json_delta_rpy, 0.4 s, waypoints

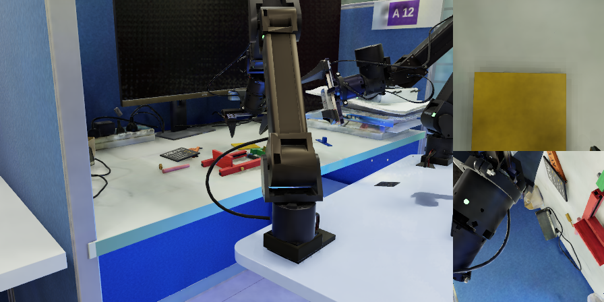R 254 -65 158, 74 62 -25, -44 17 -88, 85. L 426 -37 48, 46 -19 -87, -39 -92 0, 85. Camera -294 702 267, 71 -65 -26, -68 -74 0

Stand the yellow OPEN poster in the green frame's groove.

{"right": {"position": {"x": -3.1, "y": 3.2, "z": 11.6}, "rotation": {"roll": 5.8, "pitch": 0.1, "yaw": 1.9}}, "left": {"position": {"x": 0.1, "y": 0.1, "z": -0.4}}}
